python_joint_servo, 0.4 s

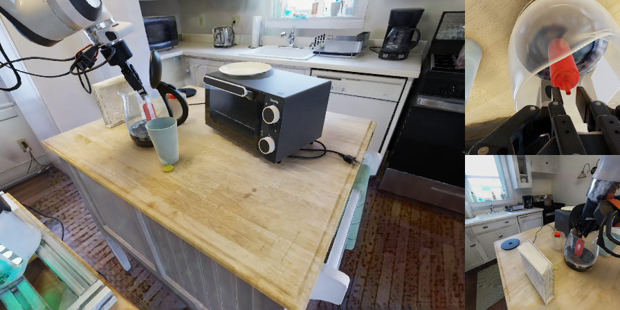R joints 27 -5 -14 -144 -30 148 75, 493 87 163, 25 -19 -95, 60 80 0, 22. Camera 33 -565 399, 69 47 -55, 54 -84 -4
arm.servo_j([0.472, -0.080, -0.236, -2.515, -0.532, 2.575, 1.314])
arm.gripper.move(0.022)

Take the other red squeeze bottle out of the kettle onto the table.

arm.servo_j([0.467, -0.031, -0.238, -2.502, -0.546, 2.604, 1.330])
